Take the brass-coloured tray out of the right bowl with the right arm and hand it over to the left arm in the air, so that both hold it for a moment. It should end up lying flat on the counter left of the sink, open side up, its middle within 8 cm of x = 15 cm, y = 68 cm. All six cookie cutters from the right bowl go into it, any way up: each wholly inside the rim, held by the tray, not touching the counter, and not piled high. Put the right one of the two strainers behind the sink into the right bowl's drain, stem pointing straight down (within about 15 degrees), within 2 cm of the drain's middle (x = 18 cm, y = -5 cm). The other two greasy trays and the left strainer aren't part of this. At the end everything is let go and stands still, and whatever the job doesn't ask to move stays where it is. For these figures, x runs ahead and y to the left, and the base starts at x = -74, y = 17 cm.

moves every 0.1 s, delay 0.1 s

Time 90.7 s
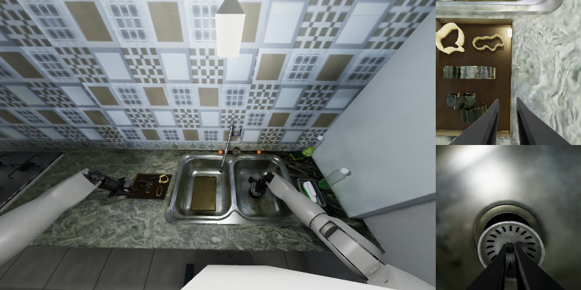C547 R578736343477597502543509590011e610633248 L379677319546589500498501400023e365585220 E500549

R499510498
R500508499
R500508500
R499505501500500499515
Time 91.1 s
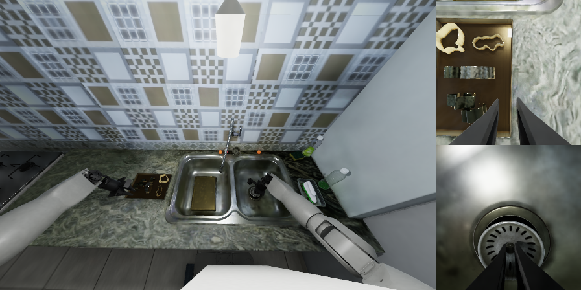C547 R577740342477597502544509590011e608634249 L379677319546589500498501400023e365585220 E500549

R499502500500500499515
R499500500500500500513
hold
hold
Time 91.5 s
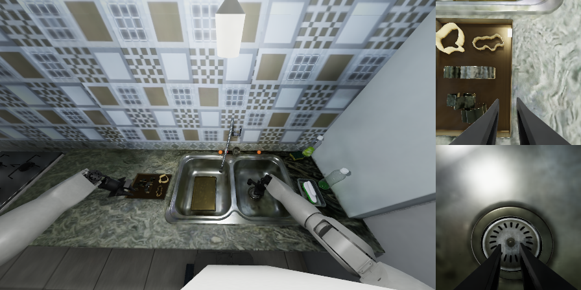C547 R577741342477597501543509590024e607634249 L379677319546589500498501400023e365585220 E500549

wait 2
R501488500
R501477500
R502466500500500500526
R506463499500500499526
